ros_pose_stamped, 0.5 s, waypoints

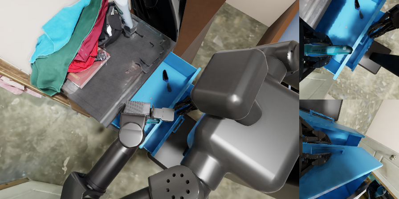R 135 -54 -141, 40 70 -59, 82 1 57, 29. L 240 124 22, 0 0 -100, -53 85 0, 33. Camera 135 201 835, 16 -21 -96, -79 -61 0
right_pose: {position: {x: 0.1349, y: -0.0541, z: -0.1407}, orientation: {x: -0.542, y: -0.708, z: -0.449, w: 0.060}}
right_gripper: {position: 0.0290}
left_pose: {position: {x: 0.2404, y: 0.1239, z: 0.0222}, orientation: {x: 0.274, y: -0.962, z: 0.000, w: 0.001}}
left_gripper: {position: 0.0326}

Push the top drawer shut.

right_pose: {position: {x: 0.1695, y: -0.0545, z: -0.1397}, orientation: {x: -0.543, y: -0.706, z: -0.452, w: 0.055}}
right_gripper: {position: 0.0299}
left_pose: {position: {x: 0.2405, y: 0.1238, z: 0.0221}, orientation: {x: 0.275, y: -0.962, z: 0.001, w: 0.000}}
left_gripper: {position: 0.0000}
